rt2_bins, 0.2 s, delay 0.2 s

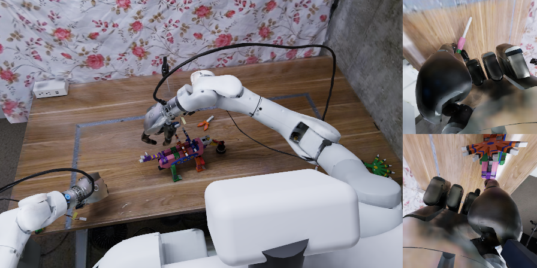R 480 160 200, -7 -6 -100, -43 -90 8, 22, tips 2 -156 237, 3 -186 238, 9 -149 145, 31 -152 139, 49 -153 126. L 407 417 36, 38 33 -86, 67 -74 1, 11, tips -29 161 222, -29 182 220, -17 158 128, 3 162 122, 21 171 111. Camera -174 120 1060, 61 -9 -78, -15 -99 0

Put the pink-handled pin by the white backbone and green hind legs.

0 128 128 128 128 128 128 196 128 128 128 128 128 128 128 128 128 128 128 128 128 128 128 117 107 133 127 127 121 255 128 128 128 128 128 128 128 128 128 128 128 128 128 128 128
